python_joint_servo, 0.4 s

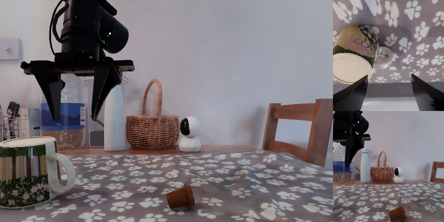R joints -28 115 100 -87 8 -27, 280 -177 128, -26 -3 -97, 0 -100 3, 53. Camera -51 -313 131, 100 0 0, 0 -100 -1
arm.servo_j([-0.495, 2.011, 1.746, -1.519, 0.144, -0.477])
arm.gripper.move(0.053)

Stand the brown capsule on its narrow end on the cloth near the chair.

arm.servo_j([-0.614, 2.101, 1.865, -1.538, 0.068, -0.257])
arm.gripper.move(0.052)
